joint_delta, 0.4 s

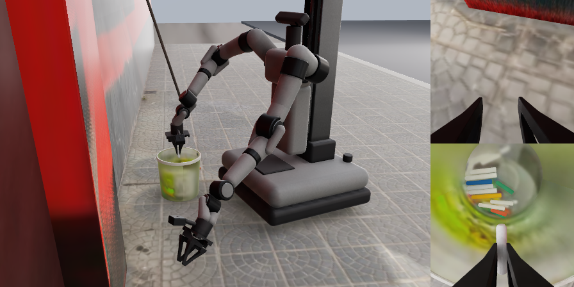R joints -44 64 -68 -106 0 40 -49, 416 -289 190, -2 0 -100, 98 -21 -2, 9. L joints -23 1 26 -41 -24 17 -8, 636 374 108, 66 24 -71, 10 -97 -24, 35. Torso joints 33. Base. Camera 986 1393 876, -38 -86 -34, -91 41 0

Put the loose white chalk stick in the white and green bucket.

R563440520588468469530491 L500500500500500500500499 B500500500
